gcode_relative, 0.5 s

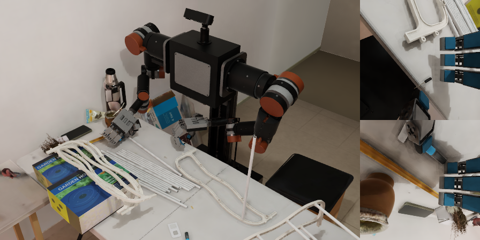R 318 -365 21, 5 -63 -77, -97 16 -20, 36, tips -99 -61 139, -106 -121 140, -70 -123 129, -44 -138 126. L 77 -52 33, 17 5 -98, 98 -14 17, 39, tips -102 64 136, -100 116 136, -73 131 134, -44 142 127. Camera 1417 1106 1380, -62 -55 -56, -67 75 0

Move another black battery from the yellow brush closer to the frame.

T1 G91 G1 X0.0 Y0.0 Z0.0 A0.0 B0.0 C0.0 S34.9
T2 G91 G1 X-4.5 Y3.4 Z-5.1 A-0.4 B-1.1 C0.2 S45.8
T2 M100 (index) -1.7 2.8 1.3
T2 M100 (middle) -1.7 3.0 1.4
T2 M100 (ring) -1.6 3.0 1.7
